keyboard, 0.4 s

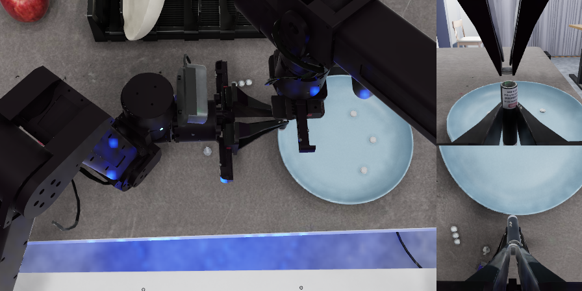R 104 710 277, 0 100 -1, 4 -1 -100, 7. L 99 755 276, 100 1 4, 4 0 -100, 12. Camera 845, 2 95 30, 100 -2 0

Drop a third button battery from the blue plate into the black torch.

R> a1 f5 s1 x3 L> x12
